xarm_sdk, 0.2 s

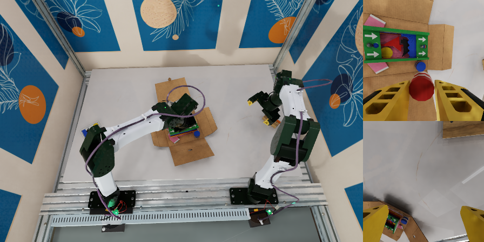R 345 -358 132, 18 21 -96, -78 -56 -27, 93. L 288 -31 148, 38 -30 -88, 26 -87 41, 29. Camera -170 -9 956, 50 1 -86, -2 -100 -2
right.set_servo_cartesian([344.9, -358.3, 132.5, -164.4, 3.8, -53.2])
right.set_gripper_position(847)
left.set_servo_cartesian([287.8, -31.0, 148.2, 154.7, -14.5, 23.0])
left.set_gripper_position(265)

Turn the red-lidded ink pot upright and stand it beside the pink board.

right.set_servo_cartesian([354.2, -409.1, 119.5, -171.7, -4.8, -51.2])
right.set_gripper_position(850)
left.set_servo_cartesian([281.4, -15.5, 133.4, 168.4, -15.1, 18.6])
left.set_gripper_position(165)
